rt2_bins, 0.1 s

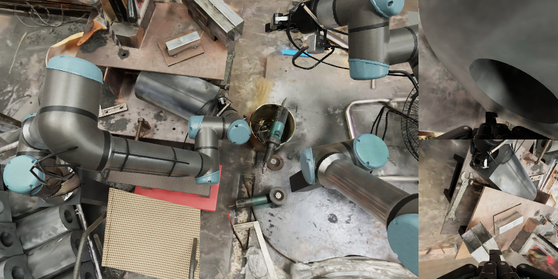R 338 -233 412, 43 54 -72, -22 84 50, 0. L 279 -99 25, 65 11 -75, 73 17 66, 0. Camera -186 -29 1035, 31 -1 -95, -7 -100 -1

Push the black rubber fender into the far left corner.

0 128 128 128 128 128 128 255 129 129 128 128 128 128 255
